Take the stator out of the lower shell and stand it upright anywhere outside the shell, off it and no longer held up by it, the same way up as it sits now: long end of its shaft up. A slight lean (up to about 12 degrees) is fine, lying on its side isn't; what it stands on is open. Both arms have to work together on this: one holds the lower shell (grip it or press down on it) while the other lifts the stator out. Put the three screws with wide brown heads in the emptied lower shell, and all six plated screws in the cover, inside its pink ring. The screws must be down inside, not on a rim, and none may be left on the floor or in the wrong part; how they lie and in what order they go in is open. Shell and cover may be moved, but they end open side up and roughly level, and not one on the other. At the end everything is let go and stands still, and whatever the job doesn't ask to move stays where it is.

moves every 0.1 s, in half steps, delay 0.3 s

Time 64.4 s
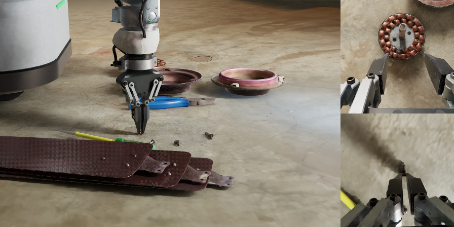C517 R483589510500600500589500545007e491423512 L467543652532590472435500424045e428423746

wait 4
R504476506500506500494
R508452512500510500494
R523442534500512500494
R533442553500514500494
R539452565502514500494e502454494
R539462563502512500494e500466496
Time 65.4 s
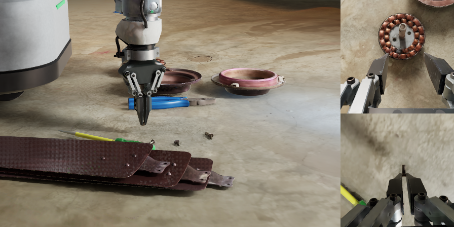C517 R484584512500600500591500541007e492418511 L467543652532590472435500424045e428423746

R539474561502512500494
R541482561500512500494
R543490565500512498494
R543494565502512498494
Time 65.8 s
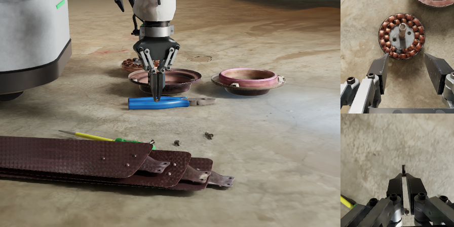C517 R491575523499600500595501531007e493409511 L467543652532590472435500424045e428423746

R541498563502510500494
R543500561500510500494
R543500561500512498494e506516514
R543500561500512498494e504518512
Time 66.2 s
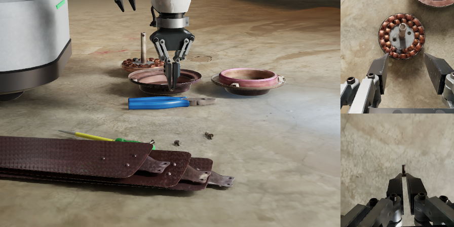C517 R500573536499600500598501522007e495409515 L467543652532590472435500424045e428423746

R541502561500512500494
R545500563500512500494
R545500563500512500494
R545500559500512498494
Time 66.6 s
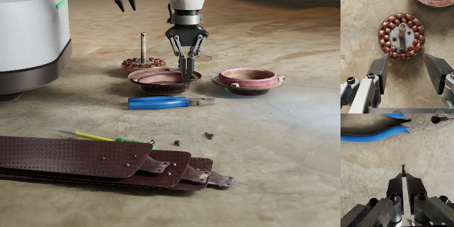C517 R508573548499600500599501513007e497411519 L467543652532590472435500424045e428423746

R545500559500512498494
R543500559500512500494
R545500561500510500494
R545502561500512498494
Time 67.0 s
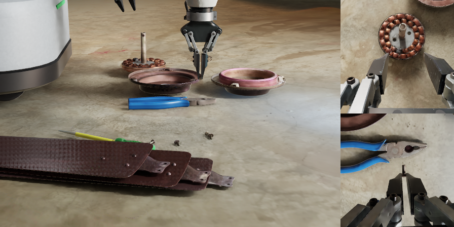C517 R516573560499600500600501504007e500414526 L467543652532590472435500424045e428423746

R545502559500512498494
R543500559500512500494
R545500559500512500494
R547500559500512498494
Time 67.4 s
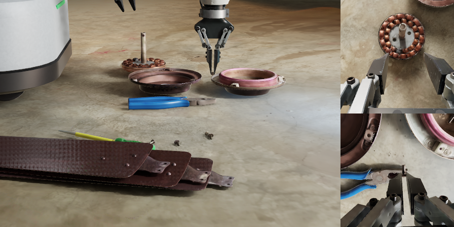C517 R524573573499600500600501496007e502418534 L467543652532590472435500424045e428423746

R545502559500512498494
R543502557500512498494
R529502534500508498494
R522516520
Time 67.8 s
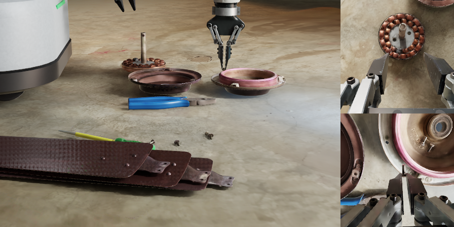C517 R532573585499600500599501487007e503422543 L467543652532590472435500424045e428423746

R516530514500504500494
R514532518
R512522512
R510518504
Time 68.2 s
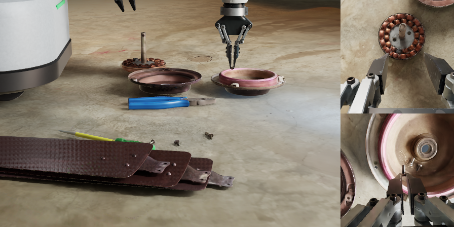C517 R538575592500600500598500482007e503426549 L467543652532590472435500424045e428423746

R504520500
R502520498
R500518498
R502516496
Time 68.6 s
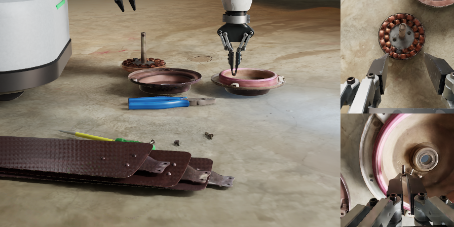C517 R539579595500600501598500481007e502432553 L467543652532590472435500424045e428423746

R502516496
R502516498
R502510498
R500504498
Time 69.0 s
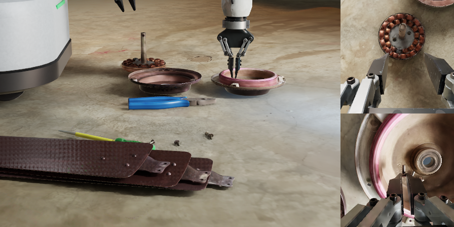C517 R539583595500600501598500481007e501435555 L467543652532590472435500424045e428423746

hold
hold
hold
R502500498498500500514
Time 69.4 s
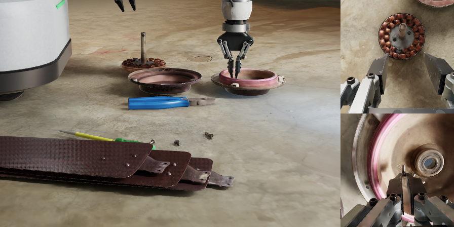C517 R539584595500600501598500481007e500436556 L467543652532590472435500424045e428423746

R500498498498500500511
R500474500500494500508
R500448498500490500500
R500436480500486500500
R491438462500482500500
R481466442500484500500e505458442
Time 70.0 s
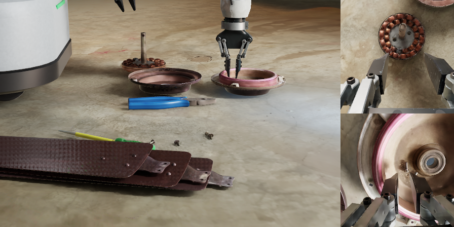C517 R539581595499600500599501484016e501433554 L467543652532590472435500424045e428423746

R477490436500484500500e497478444
R471504434500486502507
R475502434500486502507
R479502430500486502506
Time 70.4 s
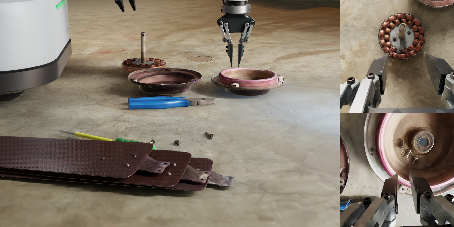C517 R538572586501600500600499496016e503422546 L467543652532590472435500424045e428423746

R481504430500484500500
R479506430498484500500
R479506430498486500500e487496454
R479508430500486500500e485498452
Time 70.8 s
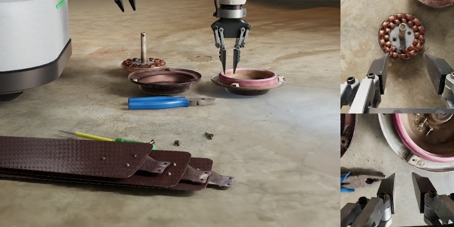C517 R533573573500600501600500507023e502420537 L467543652532590472435500424045e428423746

R477510434502488502500
R475510432500486502500
R481510430498486500500
R481510428498486500500
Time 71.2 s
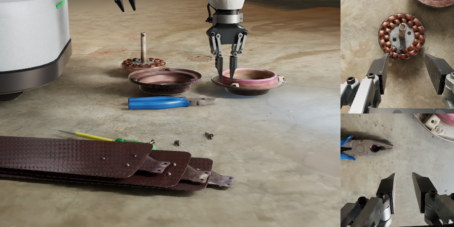C517 R530574558500600501598500518023e500418528 L467543652532590472435500424045e428423746

R481508430500486500500e483500462
R481508428500486500500e481502458
R479510430500486500500
R479512432500486500500
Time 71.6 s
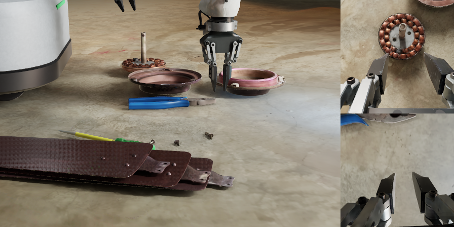C517 R525577545500600500595500530023e498417523 L467543652532590472435500424045e428423746

R481510426498486500500
R481510426498486500500
R483510430498488500500
R489506454498494500500e484506476
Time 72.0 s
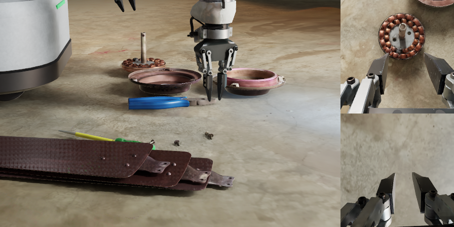C517 R521579531500600501591500540023e495417516 L467543652532590472435500424045e428423746

R493510462500494500500e484510480
R495514466502492498500
R493514460498492498500
R490510468
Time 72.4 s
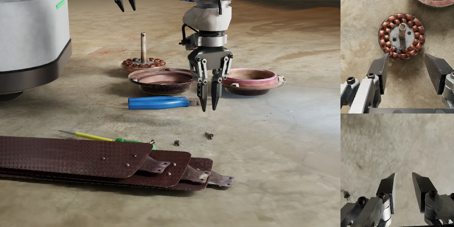C517 R518580520499600500588501548023e492418512 L467543652532590472435500424045e428423746

R496510480500496500500
R498512480
R498512480498496500500
R498510482
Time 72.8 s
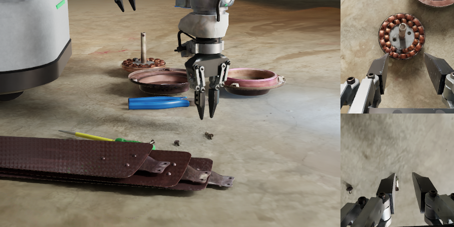C517 R516583514500600500585500552023e491420510 L467543652532590472435500424045e428423746

R498510486500498500500
R498510488500496500500
R498510486
R502506492
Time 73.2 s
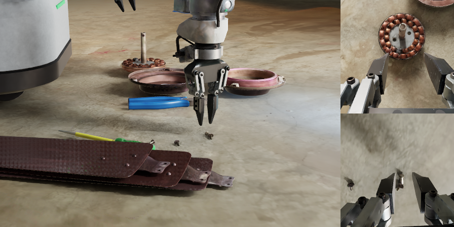C517 R515585511500600500584500554023e490422510 L467543652532590472435500424045e428423746

R502502496
hold
hold
hold
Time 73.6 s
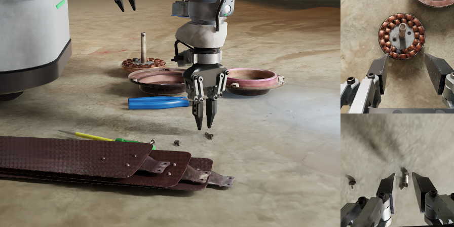C517 R515586509499600500583500555023e490424510 L467543652532590472435500424045e428423746

R506506498
R510510498500498498500
R510510498
R508510500
R506512500
R502508502500500500492
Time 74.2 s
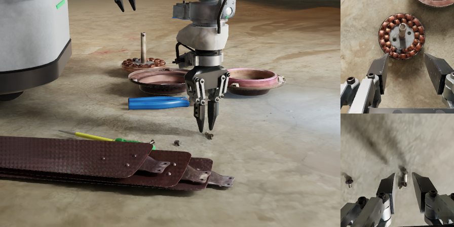C517 R516588509500600500583500556023e490425511 L467543652532590472435500424045e428423746

R502504502500500500492
R504502502500500498492
hold
R500500502500500500484
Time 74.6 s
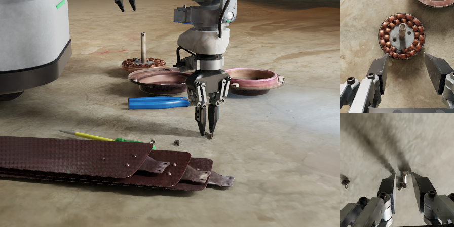C517 R516589508500600500582500557020e490427512 L467543652532590472435500424045e428423746

R500500500500500500485
R500500500500500500493
R500500500500500500494
R500500500500500500494
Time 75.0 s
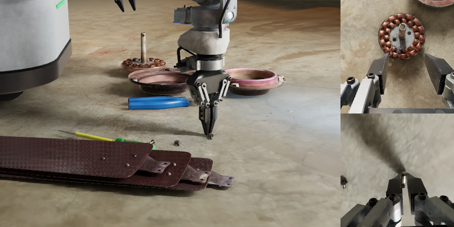C517 R516589509501600500582500557007e490427512 L467543652532590472435500424045e428423746

R500500500500500500494
R502476506500506500494
R504454512500512500494
R519442538502518498494
R525442562502522498494
R527452574504520498494
R527462568504518498494e500476494
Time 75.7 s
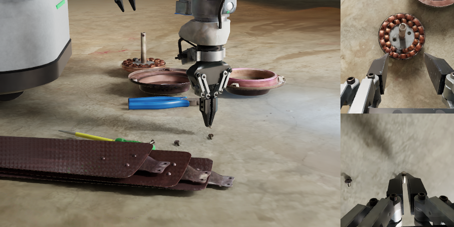C517 R517584510501600499586500552007e490422510 L467543652532590472435500424045e428423746

R525474562502516500494e500490498
R527478566504518500494
R529488568504518498494
R531494568502516498494
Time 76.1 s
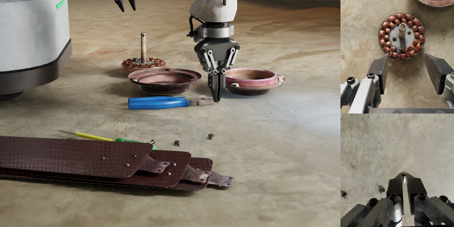C517 R522575523502600500592498539007e491415509 L467543652532590472435500424045e428423746

R527498568502516500494
R529500566502516500494
R529500564500516498494
R529500566500516498494
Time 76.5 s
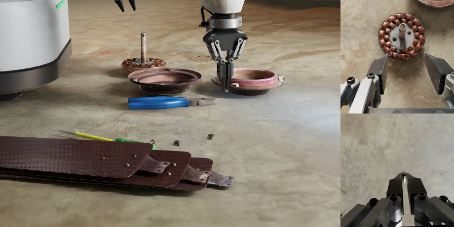C517 R528573537502600502596497527007e493416512 L467543652532590472435500424045e428423746

R529500568502516498494e506524518
R531500564502516498494e504528518
R529500566502518500494
R529500568502518500494
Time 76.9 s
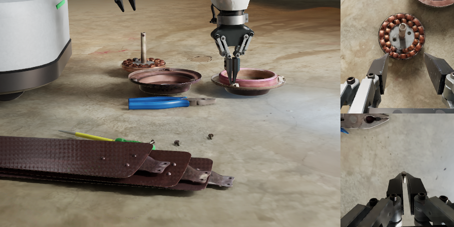C517 R534573550504600502599496515007e496419518 L467543652532590472435500424045e428423746

R531498566502516498494
R531500562502518498494
R531500564502518498494
R531500564502516498494
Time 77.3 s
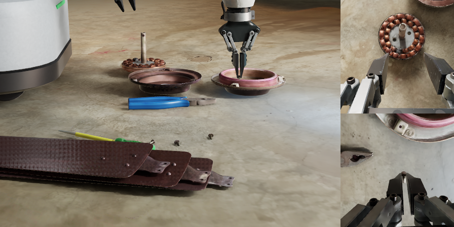C517 R539573564504600503600496502007e497424524 L467543652532590472435500424045e428423746

R531502564502516498494
R531502560502518498494
R519502536500512498494
R516518522
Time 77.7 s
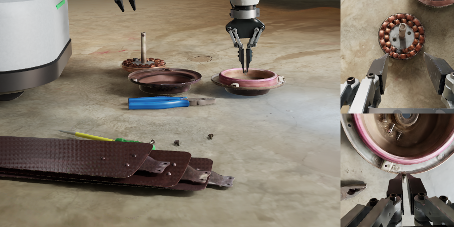C517 R545573577505600504599495490007e499428532 L467543652532590472435500424045e428423746

R512530516500504500494
R508532520
R508520512500504500494
R506518504
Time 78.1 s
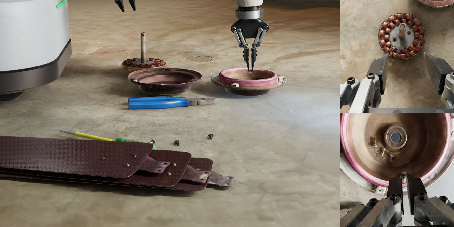C517 R549575585507600504598494483007e499433538 L467543652532590472435500424045e428423746

R504518500
R502518498
R502516500
R502514498
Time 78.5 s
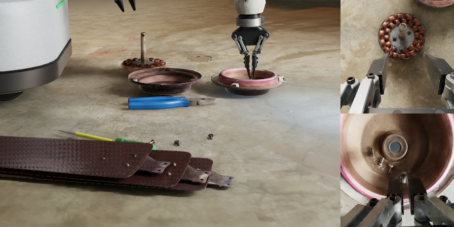C517 R550580587507600504598494482007e498437543 L467543652532590472435500424045e428423746

R500516498
R500516498
R500510498
hold
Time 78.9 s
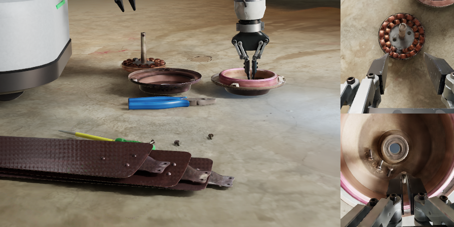C517 R550583587506600504598494481007e497440545 L467543652532590472435500424045e428423746

hold
hold
hold
hold
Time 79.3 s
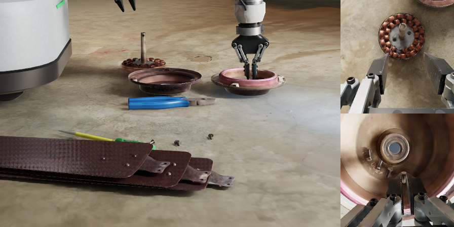C517 R550585587506600504598494481007e497442546 L467543652532590472435500424045e428423746

R500498500500500500514
R500498500500500500511
R500474500500500500508
R500448500
R496436484500498500500
R486438470500496502500
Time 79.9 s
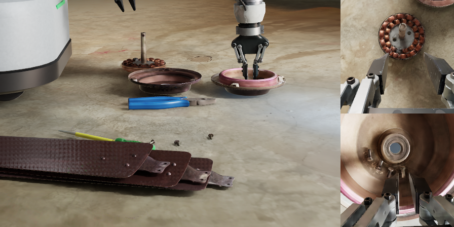C517 R549584587506600504598495482016e497440545 L467543652532590472435500424045e428423746

R477466450500496502505
R473488442500496502505
R467502435498498502506
R471504436498498502500
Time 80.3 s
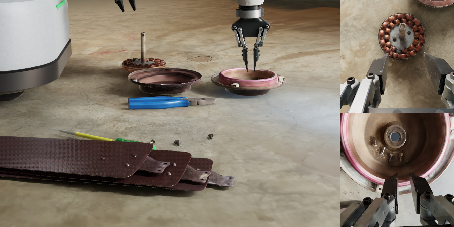C517 R548573582506600504598495483017e499431537 L467543652532590472435500424045e428423746

R473504436
R473506434500498502500
R475506434e490482468
R475508434498498502500e490484472
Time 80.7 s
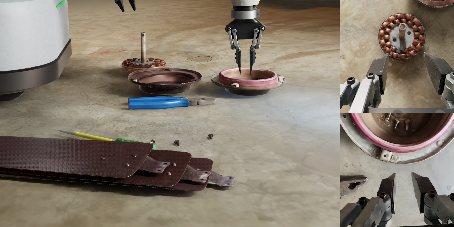C517 R543573569505600503599496485022e497427527 L467543652532590472435500424045e428423746

R475508432498496502500
R473508434
R473508434498498502500
R473508434
